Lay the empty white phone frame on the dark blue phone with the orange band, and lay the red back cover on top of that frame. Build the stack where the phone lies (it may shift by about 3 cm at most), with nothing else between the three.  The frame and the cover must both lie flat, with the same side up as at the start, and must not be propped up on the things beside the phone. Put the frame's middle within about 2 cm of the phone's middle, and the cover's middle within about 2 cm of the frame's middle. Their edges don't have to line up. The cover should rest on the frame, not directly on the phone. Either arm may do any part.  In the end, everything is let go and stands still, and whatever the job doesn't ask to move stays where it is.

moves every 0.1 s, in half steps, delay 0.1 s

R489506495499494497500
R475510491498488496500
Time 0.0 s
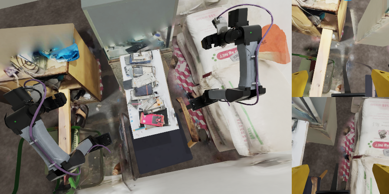C579 R588681361484589544593499536093 L383684276485589543594499535093

R451522484497478493500
R435532476495470490500
R451528481496476491500
R450522483501476491500
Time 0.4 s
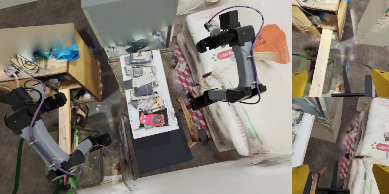C579 R580685357482591538588498548093 L383684276485589543594499535093

R444524484502474489500
R438526482502470489500
R433528482500468488500
R434532485500468488500
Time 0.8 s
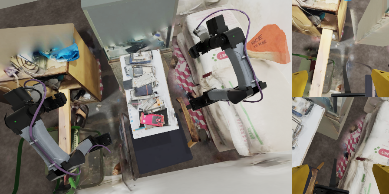C579 R570689353480592533579495561093 L383684276485589543594499535093

R437534487499470487500
R434538485499468487500
R432536484500466486500
R435534483501468487500
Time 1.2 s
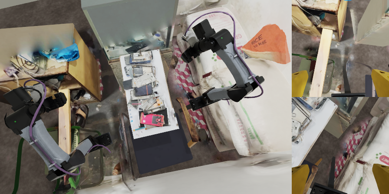C579 R559694349480594528568493573093 L383684276485589543594499535093

R433536482500466486500
R433538482499466487500
R437536484499466487500
R432534484500464488500
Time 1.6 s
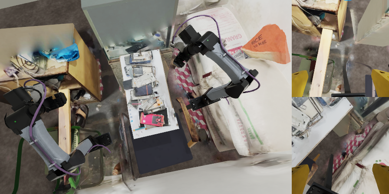C579 R548700345481596521553491584093 L383684276485589543594499535093

R429530482500462488500
R431524483501464491500
R427520485501464491500
R424518486503462492500
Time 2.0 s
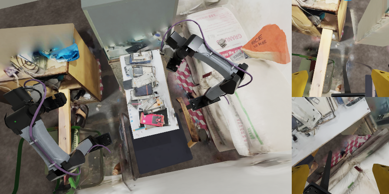C579 R538707341485598515536492593093 L383684276485589543594499535093

R427516485501464494500
R427522481501462491500
R426524480499462490500
R430522480499464490500
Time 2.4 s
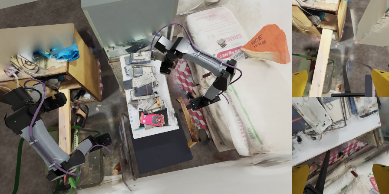C579 R526712338487599511519492598093 L383684276485589543594499535093

R433528475497462489500
R437532472497460486500
R443530474494462487500
R445540471493460484500
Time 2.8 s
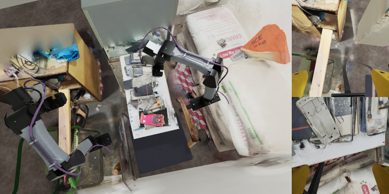C579 R513717335488599509502491600093 L383684276485589543594499535093

R454548469493458481500
R464544471492462483500
R471544470492464483500
R479538473492466483500
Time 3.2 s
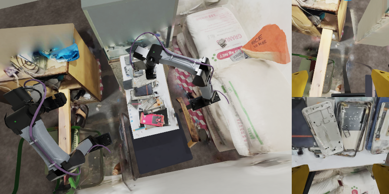C579 R503724333492599506484493598093 L383684276485589543594499535093

R481534474492470486500
R490528475491474488500
R497526475491478488500
R498522477491482488500
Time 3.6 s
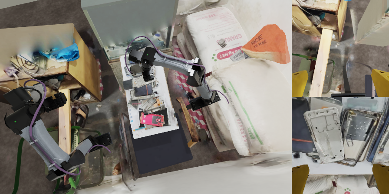C579 R499730331495600505472494596093 L383684276485589543594499535093

R498522477491484488500
R499522476491484488500
R503522476491484488500
R505520477491484488500
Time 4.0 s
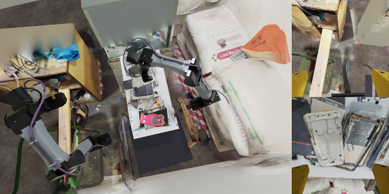C579 R497732331496600504467495594093 L383684276485589543594499535093

R502520478491486488500
R504516479490488489500
R508514479492490490500
R514510478492492490500
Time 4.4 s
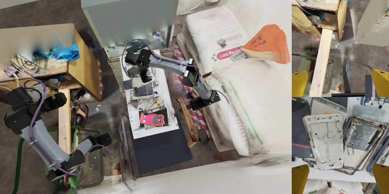C579 R495734331497600504464495593093 L383684276485589543594499535093

R513508480492492490500
R513508480492494490500
R513508480492494490500
R513508480492494490500
R513508480492494490500
R513508480492494490500
R513508480492494490500
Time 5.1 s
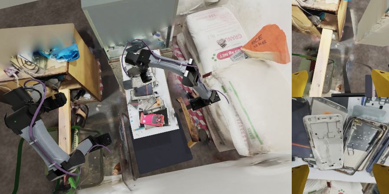C579 R495734330498600504463496593093 L383684276485589543594499535093

R512506481494494491500
R508504486494496494500
R506500494
R504500498
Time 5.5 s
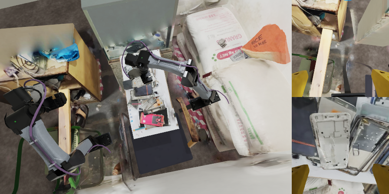C579 R496735328501600501460499592093 L383684276485589543594499535093

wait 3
R504506498
R503512495497500501500
R504514493
R503518492496498502500
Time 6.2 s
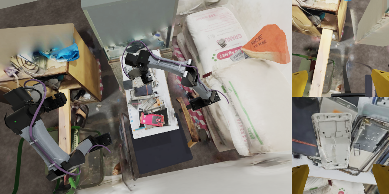C579 R497736327502600500460501592093 L383684276485589543594499535093

R497516493497498505500
R493510493497498508500
R492508495499498509500
R491506492498498511500
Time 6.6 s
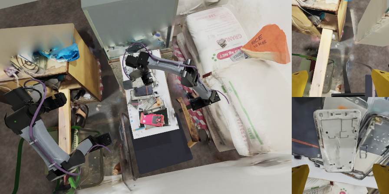C579 R498739326504600497460504591093 L383684276485589543594499535093

R491504492500498512500
R490500494500498512500
R488496493500498514500
R487490494502500515500
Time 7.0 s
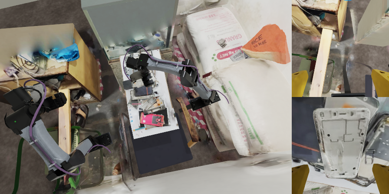C579 R499744325505600495459507591093 L383684276485589543594499535093

R489490495502500515500
R486484496502500515500
R483478497504500517500
R485478498504500517500
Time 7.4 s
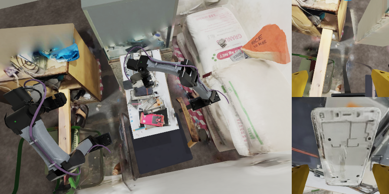C579 R499747324505600494459508591093 L383684276485589543594499535093

R488482497503500514500
R488482500503500514500
R486482500505500515500
R488486500503500514500
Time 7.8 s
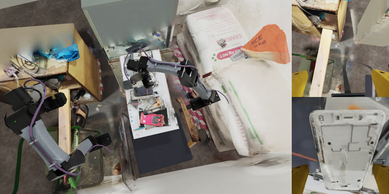C579 R499749323504600493458508591093 L383684276485589543594499535093

R488486500503500514500
R488486500503500514500
R500500500500500500500
hold
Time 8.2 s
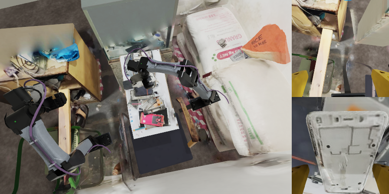C579 R499750323503600494458507591093 L383684276485589543594499535093

hold
hold
hold
hold
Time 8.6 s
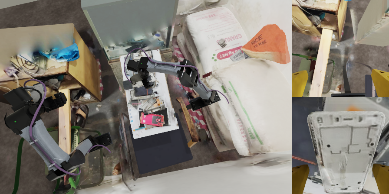C579 R498750323503600494458507591093 L383684276485589543594499535093

R500502500500500500495
R500504500500500500495
R500504500500500500492
R500504500500500500492
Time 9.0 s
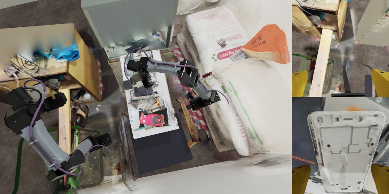C579 R498750323503600494458507591087 L383684276485589543594499535093

R500504500500500500492
R500504500500500500492
R500504500502500501492
R499504502502500501492
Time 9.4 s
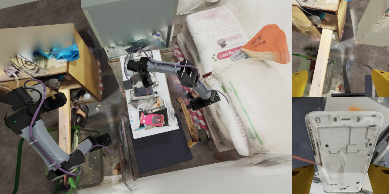C579 R499750323503600493458508591075 L383684276485589543594499535093

R499504502502500501492
R499504502502500501492
R499504502502500501495
R501504503502500501495
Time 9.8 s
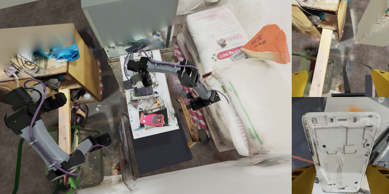C579 R499750323503600493458508591070 L383684276485589543594499535093

R499490502502500501506
R499476502
R499452502
R499430502
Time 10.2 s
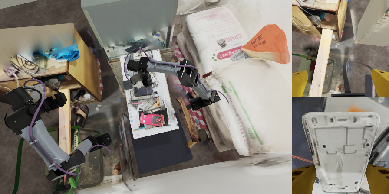C579 R498750323503600493458508591070 L383684276485589543594499535093

R500416493503502499500
R505414480502506497500
R508436453504516493500
R509458437507524493500
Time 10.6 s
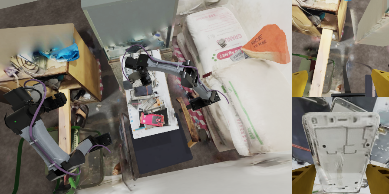C579 R496740322501600494458506591070 L383684276485589543594499535093

R511474448507524493500
R508476458508528495500
R509476470509530496500
R509476475511530497500
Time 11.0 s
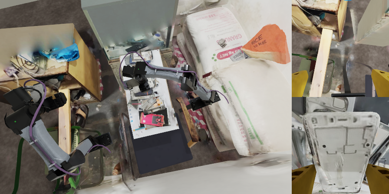C579 R494739311504600494464507593070 L383684276485589543594499535093

R508476479511526497500
R509482482510524499500
R509486489510522499500
R509490496510522499500
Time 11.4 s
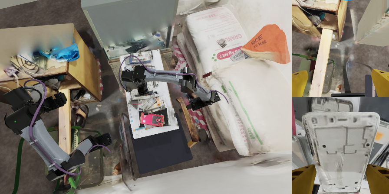C579 R494739306505600496472505596070 L383684276485589543594499535093

R507492500509520501500
R506496501509518501500
R504500505510516504500
R500494507508512505500
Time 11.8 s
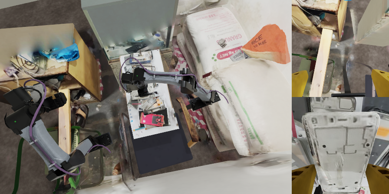C579 R495740305507600497478505597070 L383684276485589543594499535093

R496488510507510507500
R492480509509508508500
R494480510509508508500
R494480510509508508500
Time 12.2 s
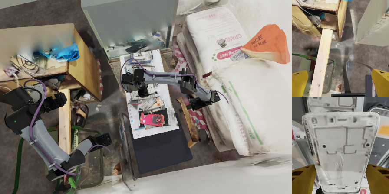C579 R496742305509600498480504598070 L383684276485589543594499535093

R495480508506506509500
R495480508506506509500
R495480508506506509500
R495480508507506507500
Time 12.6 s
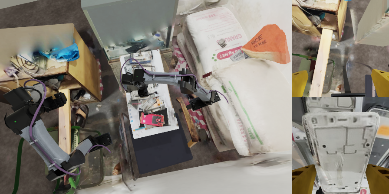C579 R495742305508600498481504598070 L383684276485589543594499535093

R497480508507506507500
R497478508507506507500
R497478508507506507500
R497480508507506507500
R497480508507506507500
R497480508507506507500
R497480508507506507500
R497480508507506507500
R496478507505504508500
R494476506505504508500
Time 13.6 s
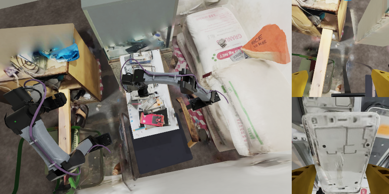C579 R496743305508600499482502598070 L383684276485589543594499535093

R495476504503502507500
R496478502501502506500
R496480502
R496480502
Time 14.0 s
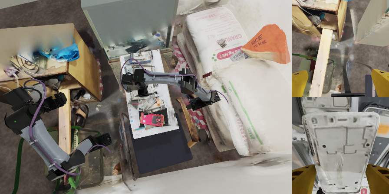C579 R495742306508600500483501599070 L383684276485589543594499535093

R496480502
R496480502
R496480502
R496484502
R496490502
R499494502
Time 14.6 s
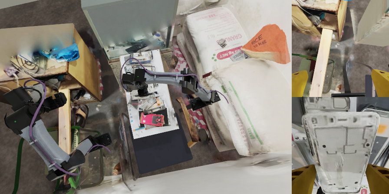C579 R495740306506600500483501599070 L383684276485589543594499535093

R499496502
R499496502
R498508503
R498522503497500501500
R498536503
R500548504495498497500
R498548503
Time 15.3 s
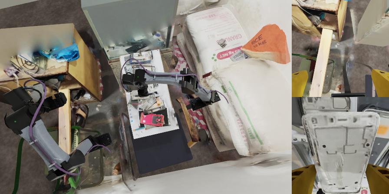C579 R495742306506600500483500599070 L383684276485589543594499535093

R496548502
R501552503
R502554501495498497500
R502546501495498497514
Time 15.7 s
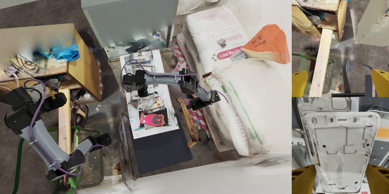C579 R495745306505600501483500599070 L383684276485589543594499535093

R502538501496498495510
R502532501496498495505
R502530501496498495500
R502530501496498495500
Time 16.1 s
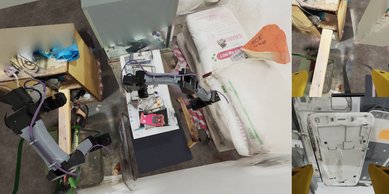C579 R495747306504600501483500599081 L383684276485589543594499535093

R503530502496498495500
R503530502496498495500
R504514500494498494500
R506500501495498492500
R507478500495498492500
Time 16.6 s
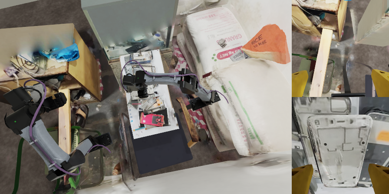C579 R494747306504600501483500599081 L383684276485589543594499535093

R507456500494498494500
R511436497494498494513
R516422493494498494513
R517434466494502494507
